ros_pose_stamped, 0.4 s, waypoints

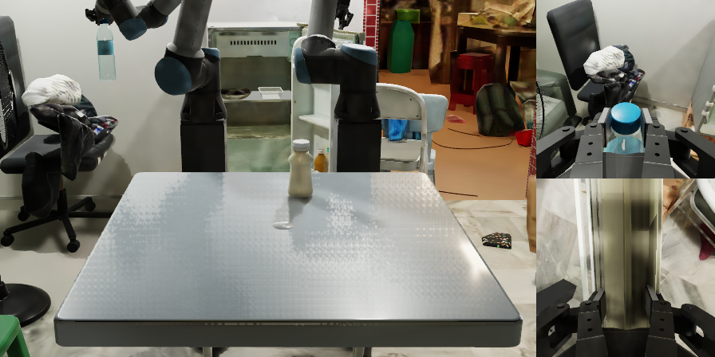R 755 -245 252, -12 19 -98, 41 -89 -22, 36. L 183 591 349, 86 29 -42, 32 -95 0, 28. Camera -2289 47 562, 95 0 -30, 0 -100 -1
right_pose: {position: {x: 0.7552, y: -0.2454, z: 0.2524}, orientation: {x: -0.970, y: -0.216, z: 0.037, w: 0.104}}
right_gripper: {position: 0.0357}
left_pose: {position: {x: 0.1827, y: 0.5912, z: 0.3491}, orientation: {x: -0.833, y: -0.138, z: -0.529, w: 0.089}}
left_gripper: {position: 0.0282}

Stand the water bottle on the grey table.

right_pose: {position: {x: 0.7552, y: -0.2455, z: 0.2524}, orientation: {x: -0.970, y: -0.215, z: 0.037, w: 0.104}}
right_gripper: {position: 0.0003}
left_pose: {position: {x: 0.0227, y: 0.6368, z: 0.3832}, orientation: {x: -0.776, y: -0.331, z: -0.494, w: 0.209}}
left_gripper: {position: 0.0002}
